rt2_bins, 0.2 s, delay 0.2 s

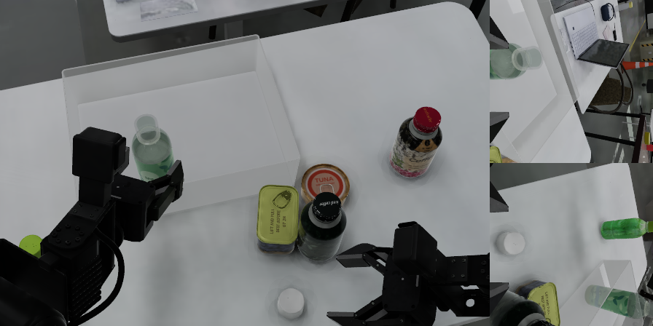R 393 -151 95, 37 73 -57, 89 -45 1, 73. L 582 57 190, 76 -45 -46, -51 -86 0, 65. Camera 157 35 867, 50 -12 -85, -24 -97 0

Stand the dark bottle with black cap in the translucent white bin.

0 142 120 133 131 125 100 49 123 122 133 130 131 101 98
